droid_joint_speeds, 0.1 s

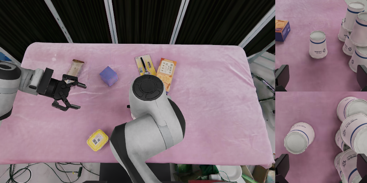R joints 14 -14 16 -147 5 134 69, 376 -38 210, 1 0 -100, -100 -2 -1, 85. L joints 1 12 20 -125 -52 92 100, 460 219 216, -13 -86 -50, -99 15 0, 85. Camera 233 -16 863, 37 0 -93, 1 -100 1

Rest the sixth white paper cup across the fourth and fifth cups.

[-0.05, 0.47, 0.00, 0.19, -0.18, 0.28, 0.07, 0.00, 0.00, 0.00, 0.00, 0.00, 0.00, 0.00, 0.00, 0.00]
